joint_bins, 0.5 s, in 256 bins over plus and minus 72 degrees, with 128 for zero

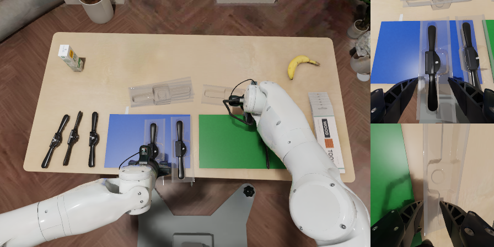R joints -6 -83 -48 -32 50 17 41, 635 -169 29, 32 -3 -95, 95 -4 32, 31. L joints 23 -34 6 -117 -128 13 67, 388 167 47, 36 2 -93, 6 -100 0, 64. Camera 293 32 854, 29 3 -96, 7 -100 -1

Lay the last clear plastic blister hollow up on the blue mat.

131 130 128 124 128 129 128 86 122 133 124 120 122 136 131 206
